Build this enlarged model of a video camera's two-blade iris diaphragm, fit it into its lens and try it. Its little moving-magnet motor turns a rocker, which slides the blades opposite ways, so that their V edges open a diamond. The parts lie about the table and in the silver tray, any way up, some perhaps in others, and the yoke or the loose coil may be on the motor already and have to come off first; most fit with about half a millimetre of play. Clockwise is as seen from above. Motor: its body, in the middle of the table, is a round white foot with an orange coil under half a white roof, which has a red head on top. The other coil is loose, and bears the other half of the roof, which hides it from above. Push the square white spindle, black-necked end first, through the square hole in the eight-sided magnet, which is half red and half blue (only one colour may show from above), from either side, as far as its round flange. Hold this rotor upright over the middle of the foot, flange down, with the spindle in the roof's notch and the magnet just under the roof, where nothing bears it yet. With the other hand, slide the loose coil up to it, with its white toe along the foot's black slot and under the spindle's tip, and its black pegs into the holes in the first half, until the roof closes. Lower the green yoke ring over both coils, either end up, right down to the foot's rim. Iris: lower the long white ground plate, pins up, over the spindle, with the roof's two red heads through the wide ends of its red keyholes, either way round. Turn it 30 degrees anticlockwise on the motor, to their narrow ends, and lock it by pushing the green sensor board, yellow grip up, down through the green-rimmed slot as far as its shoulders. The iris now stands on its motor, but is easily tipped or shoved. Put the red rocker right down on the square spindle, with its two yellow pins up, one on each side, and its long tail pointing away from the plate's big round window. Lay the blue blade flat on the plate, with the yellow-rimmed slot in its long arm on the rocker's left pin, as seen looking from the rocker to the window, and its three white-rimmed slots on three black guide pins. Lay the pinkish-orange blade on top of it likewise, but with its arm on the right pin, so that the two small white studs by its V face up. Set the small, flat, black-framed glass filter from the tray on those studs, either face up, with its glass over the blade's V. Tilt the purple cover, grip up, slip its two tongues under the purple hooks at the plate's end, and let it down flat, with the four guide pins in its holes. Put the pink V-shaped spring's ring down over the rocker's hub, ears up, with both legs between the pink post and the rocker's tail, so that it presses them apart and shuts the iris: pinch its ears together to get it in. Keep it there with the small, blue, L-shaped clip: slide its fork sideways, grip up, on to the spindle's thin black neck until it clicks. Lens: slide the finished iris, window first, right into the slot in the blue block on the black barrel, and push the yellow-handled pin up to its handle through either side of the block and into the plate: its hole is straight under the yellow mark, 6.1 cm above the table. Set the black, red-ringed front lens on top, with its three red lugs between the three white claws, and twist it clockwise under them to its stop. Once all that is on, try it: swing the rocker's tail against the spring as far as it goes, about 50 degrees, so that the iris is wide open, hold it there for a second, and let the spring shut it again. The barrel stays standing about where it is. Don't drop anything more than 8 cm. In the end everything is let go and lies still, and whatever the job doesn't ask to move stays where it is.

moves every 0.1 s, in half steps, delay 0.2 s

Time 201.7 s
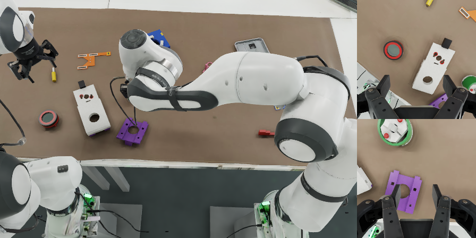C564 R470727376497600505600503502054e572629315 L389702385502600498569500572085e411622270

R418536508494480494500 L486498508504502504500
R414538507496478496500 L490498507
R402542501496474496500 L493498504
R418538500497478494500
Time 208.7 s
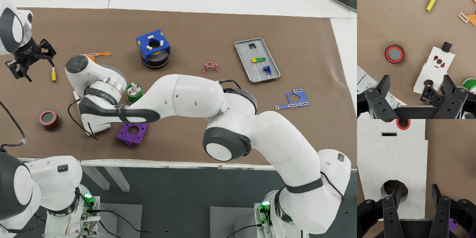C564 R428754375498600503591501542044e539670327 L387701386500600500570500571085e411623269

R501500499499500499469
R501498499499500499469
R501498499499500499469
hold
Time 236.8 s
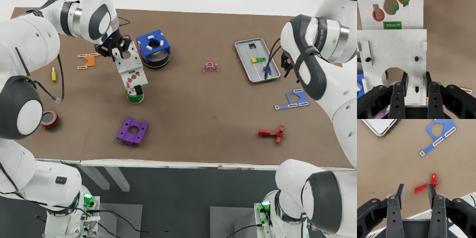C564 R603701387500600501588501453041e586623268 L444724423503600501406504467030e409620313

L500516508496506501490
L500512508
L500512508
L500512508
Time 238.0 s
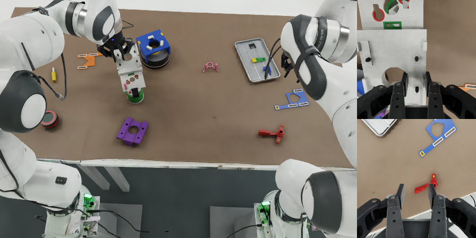C564 R603701387500600501588501453041e586623268 L444728425501600500403501475030e409621317

L499498496
L499498496
hold
hold
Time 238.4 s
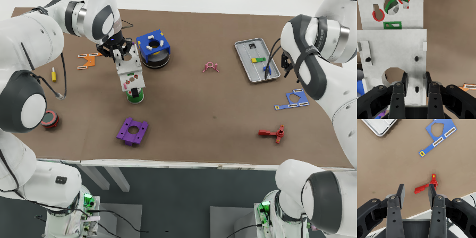C564 R603701387500600501588501453041e586623268 L444728425501600499403501475030e409621317

hold
L499504499
L499510499
L499516499503500500490
L499522499
L499528499
L500530503
L501530504
L501530504
L501530504
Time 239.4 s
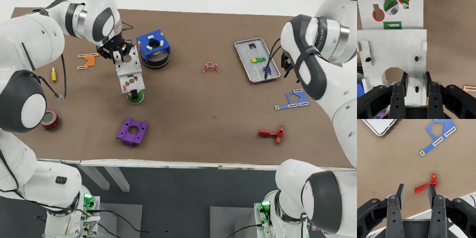C564 R603701387500600500588501453041e586623268 L443729424501600499403500475030e409622317

L501530504
L503534506
L503538506
L503542506
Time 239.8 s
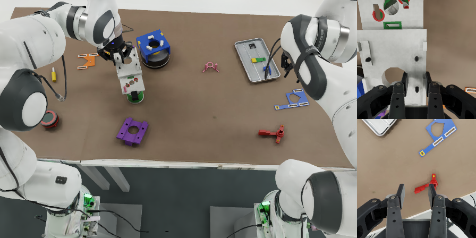C564 R603701387500600500588501453041e586623268 L443732424501600499403500475030e409622318

L501540504
L501538504
L501534504
L501532504
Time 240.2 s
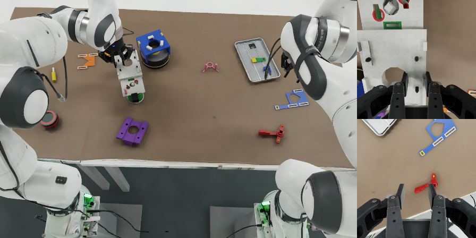C564 R603701387500600500588501453041e586623268 L443736424501600499403500476030e409622320

L501532504
L501528504
L503522503
L503518503
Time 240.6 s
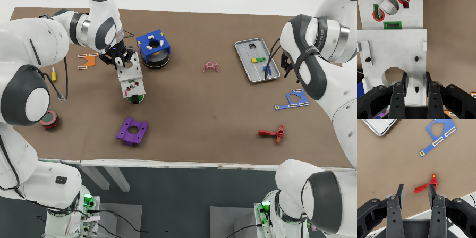C564 R603701387500600500588501453041e586623268 L443739424501600499403500476030e410623321

L503514503
L500512503
L500512503
L501512501
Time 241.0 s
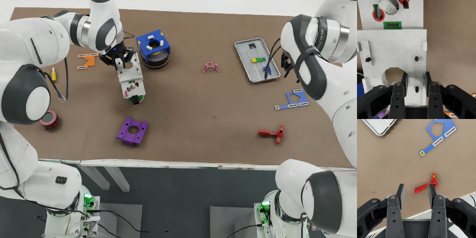C564 R603701387500600500588501453041e586623268 L443740424501600499403501476030e410623322

L500508500
L500504500
hold
hold
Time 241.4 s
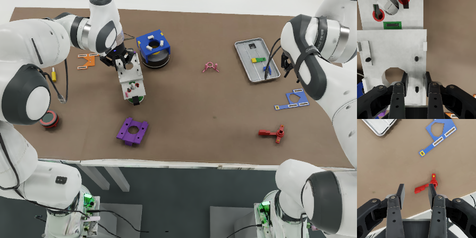C564 R603701387500600500588501453041e586623268 L443742424501600500403501476030e410623322

hold
L501502501
L500504500
L500508500
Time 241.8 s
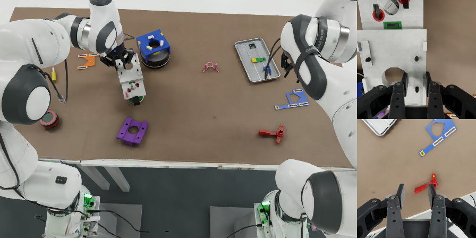C564 R603701387500600500588501453041e586623268 L443742424501600500403501475030e410623322

L500510500
L500512500
L500512500
L500512500
L500510500
L500510500
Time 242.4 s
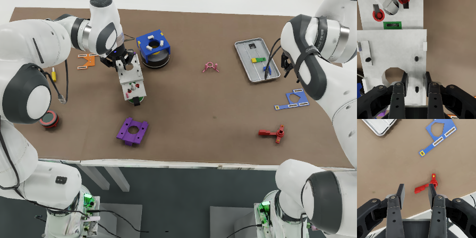C564 R603701387500600500588501453041e586623268 L443743424501600500403501475030e410623322

L500510500
L500508500
L500506500
hold
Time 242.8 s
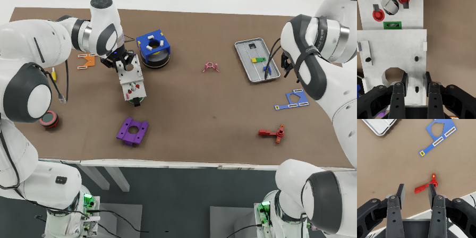C564 R603701387500600500588501453041e586623268 L443744424501600500403501475030e410624323

hold
hold
hold
R473506501501508501485
R445510504501516504485
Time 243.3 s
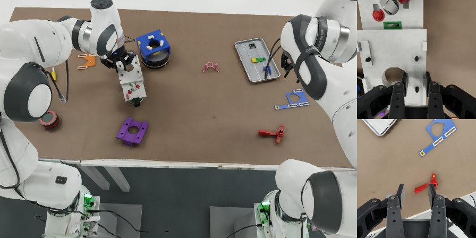C564 R603701387500600500588501453041e586623268 L443745424501600500403501475030e410624323

R419516507503524506486
R408520507503528506500
R405522510503530506500
R408522512503530506500
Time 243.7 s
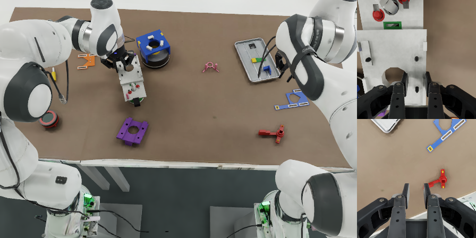C564 R594702387495600501585505447026e586623267 L443745424501600500403501475030e410624323

R412522514504530504500
R411524515506532506500
R438518514504524504500
R439520513504524504500
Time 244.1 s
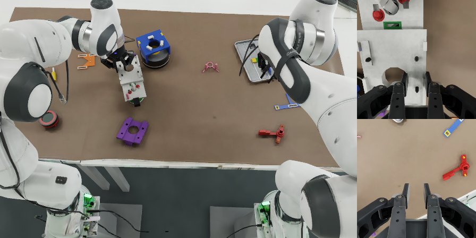C564 R579704387490600501576508435026e585624267 L443745424501600500403501475030e410624323

R433520515503526506500
R421524517503528506500
R439520515503522503500
R435520514501522504500e503496514
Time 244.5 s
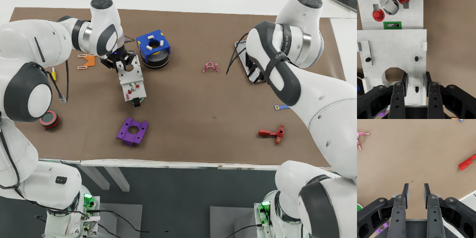C564 R568706388486599503567512427026e584624267 L443745424501600500403501475030e410624323

R429518517503526506500e504494516
R415518520503528508500
R433516518503522506500
R432518517500522506500
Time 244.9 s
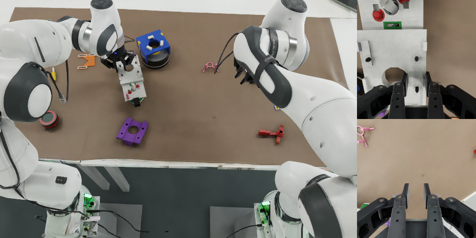C564 R557708389483598505558514420026e584623268 L443745424501600500403501475030e410624323

R426518517500526508500
R415520520500528508500
R435518517500522506500
R433518518500522506500
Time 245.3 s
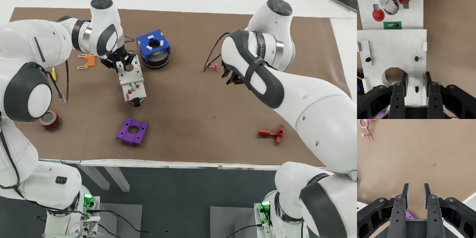C564 R546709390479598506549516414026e584623271 L443745424501600500403501475030e410624323

R428518521500524508500
R417520521500528508500
R438518520500522506500
R435518520500522506500
